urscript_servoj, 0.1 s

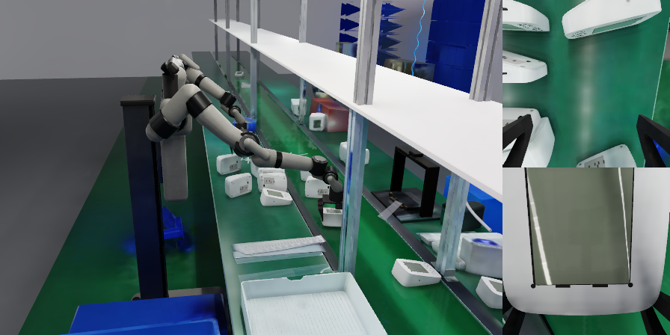R joints -42 6 -11 -41 -58 15 -77, 599 -226 31, 1 6 -100, 97 -24 0, 89. L joints -79 87 -93 -127 14 23 -51, 287 241 172, 1 -20 -98, -100 -4 0, 90. Camera 73 -1745 820, 12 93 -34, 99 -13 0
servoj([-0.7412, 0.0992, -0.1898, -0.7087, -1.0110, 0.2575, -1.3382]) # right
rq_move(2) # right
servoj([-1.3817, 1.5151, -1.6220, -2.2209, 0.2394, 0.4080, -0.8875]) # left
rq_move(1) # left

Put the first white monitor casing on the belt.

servoj([-0.7293, 0.0842, -0.1737, -0.7042, -1.0436, 0.2495, -1.3318]) # right
rq_move(5) # right
rq_move(0) # left
